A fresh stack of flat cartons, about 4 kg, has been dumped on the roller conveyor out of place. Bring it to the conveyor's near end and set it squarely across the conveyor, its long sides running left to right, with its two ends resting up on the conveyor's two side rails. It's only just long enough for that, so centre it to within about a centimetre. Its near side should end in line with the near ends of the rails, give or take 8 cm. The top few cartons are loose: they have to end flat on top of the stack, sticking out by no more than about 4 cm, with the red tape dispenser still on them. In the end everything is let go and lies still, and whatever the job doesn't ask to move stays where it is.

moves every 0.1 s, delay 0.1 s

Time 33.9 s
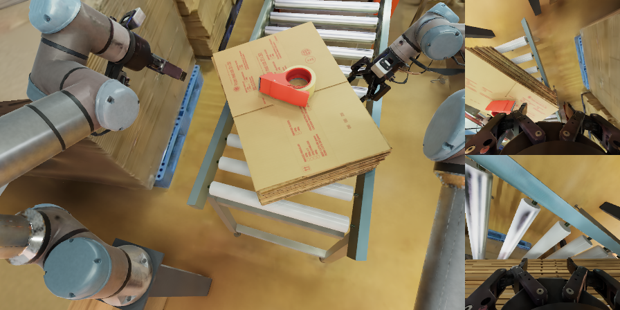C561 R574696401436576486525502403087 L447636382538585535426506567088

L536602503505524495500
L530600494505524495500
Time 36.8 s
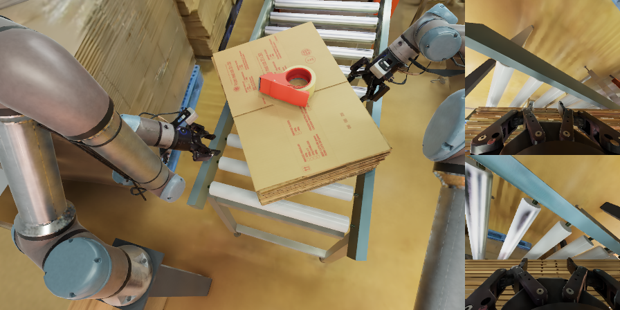C561 R573697401437576486525503403087 L459696362566573519476497597047

R491514497 L511509504500500500460
R490515496 L511510504500500500460
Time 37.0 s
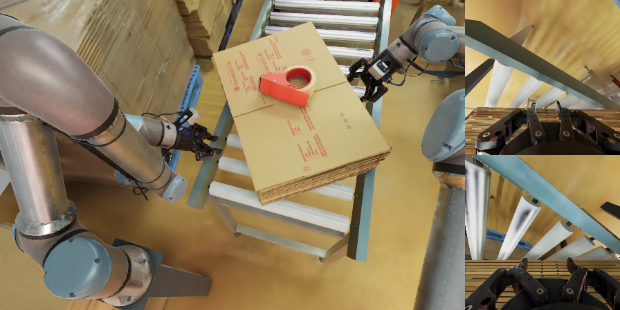C561 R572698401437576486525503403087 L460697362566573518476498597035

R490514496 L511509504500500500465
R490514496 L511509504500500500480
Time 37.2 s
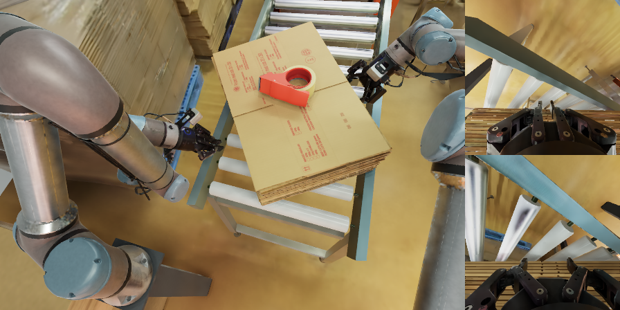C561 R571699400437576486525503403087 L461698362566573518476498597009

R490514497 L512509505500500500491
R490514497 L511509505500499500493
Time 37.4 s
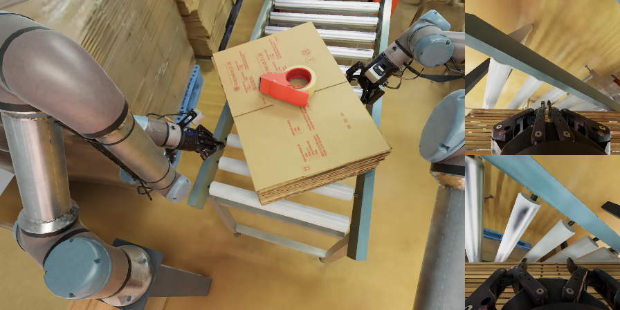C561 R569701400437576486525503403087 L463700363566573518476498597001

R490514497 L511509505
R490515497 L511510504
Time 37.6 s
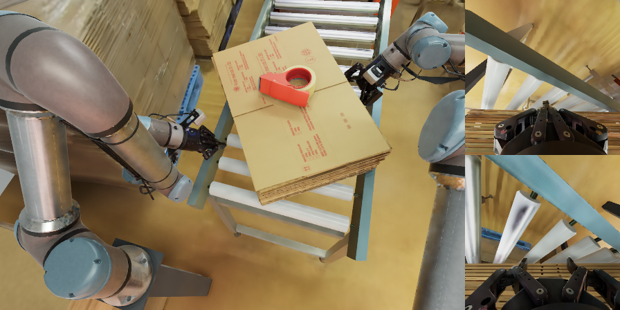C561 R568702400437576486525503403087 L464701363566573518476498597000

R491514497 L511509504
R491514496 L511509504
